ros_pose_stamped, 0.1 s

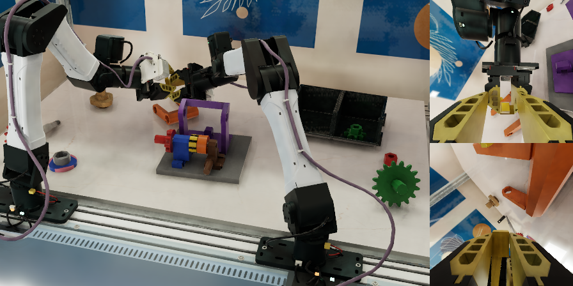R 451 132 99, 7 89 -45, -63 -31 -71, 23. L 420 121 143, 62 -73 -26, -67 -33 -67, 41. Camera -816 -344 756, 82 23 -52, 27 -96 0
right_pose: {position: {x: 0.4510, y: 0.1319, z: 0.0986}, orientation: {x: -0.796, y: 0.301, z: 0.147, w: 0.504}}
right_gripper: {position: 0.0234}
left_pose: {position: {x: 0.4203, y: 0.1212, z: 0.1433}, orientation: {x: 0.544, y: -0.579, z: 0.606, w: 0.030}}
left_gripper: {position: 0.0405}

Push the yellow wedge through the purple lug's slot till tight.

right_pose: {position: {x: 0.4538, y: 0.1296, z: 0.0993}, orientation: {x: -0.796, y: 0.304, z: 0.141, w: 0.505}}
right_gripper: {position: 0.0000}
left_pose: {position: {x: 0.4208, y: 0.1239, z: 0.1433}, orientation: {x: 0.546, y: -0.578, z: 0.606, w: 0.030}}
left_gripper: {position: 0.0403}
